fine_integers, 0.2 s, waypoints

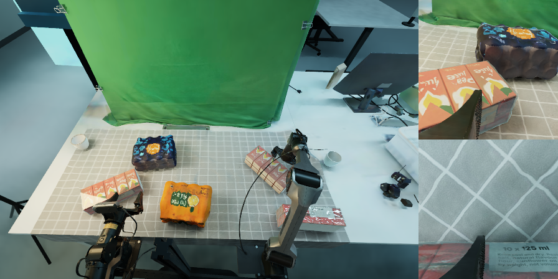R 427 -418 46, 5 -2 -100, -75 -67 -3, 92. L 180 291 139, 97 -1 -26, 2 -99 14, 99. Camera -103 -32 890, 62 0 -78, 4 -100 3
42665,-41780,4605,-28630,12828,-854,9237,18019,29080,13855,24098,1612,18545,9920

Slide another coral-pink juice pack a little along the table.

40574,-40266,4004,-28394,13319,349,9162,18020,29080,13853,24099,1613,18542,9920
